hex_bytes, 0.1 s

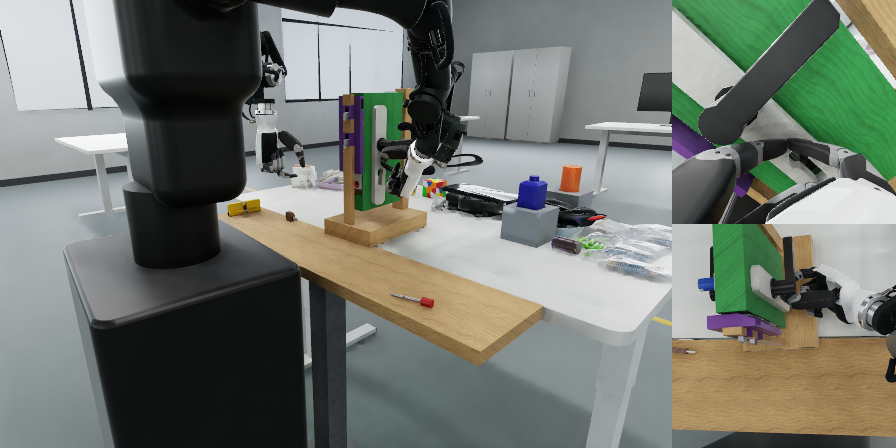R 103 167 1002, -70 1 71, 50 71 50, 0, tips -3 128 199, -4 149 204, -13 120 143, -34 125 145, -52 130 146. L -100 203 1120, 78 60 -19, -57 80 21, 28, tips 11 111 206, 12 159 211, 20 120 144, 41 126 145, 59 131 145. Camera 348, 0 30 95, 100 1 0

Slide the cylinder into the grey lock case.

800800800800800800FFF8008008008008008008008008008008008008008008007DE87377B76385C87DAD2800800800800800800800800800800800800800800800
